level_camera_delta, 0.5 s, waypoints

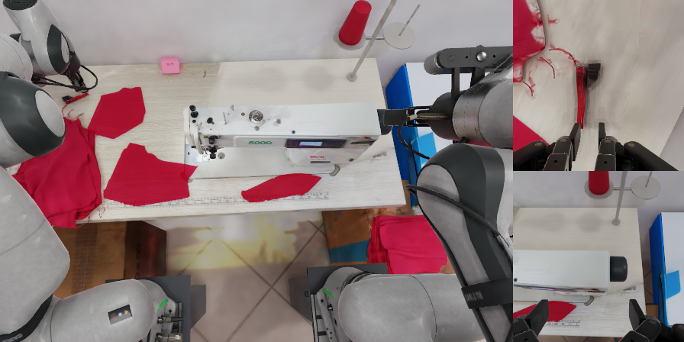R 318 527 288, -4 88 47, 100 1 7, 89. L -540 891 574, -12 99 2, -47 -7 88, 24. Camera 926, 3 95 31, 100 -4 0

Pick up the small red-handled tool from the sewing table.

L505494489499500500501
